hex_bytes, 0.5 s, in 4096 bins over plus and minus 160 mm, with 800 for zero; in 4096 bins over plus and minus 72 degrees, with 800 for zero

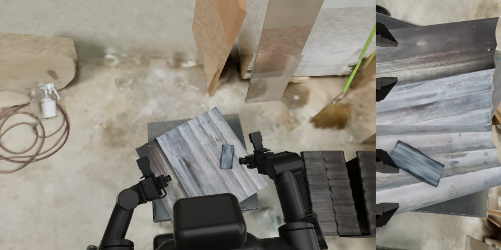R 253 1276 364, -24 91 34, 95 14 29, 47. L -137 1289 264, 17 93 33, 90 -28 33, 48. Camera 1376, -2 92 39, 100 2 0

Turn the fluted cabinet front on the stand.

3A18956D168079C8BFDFCDFC6D99F480F875900E06
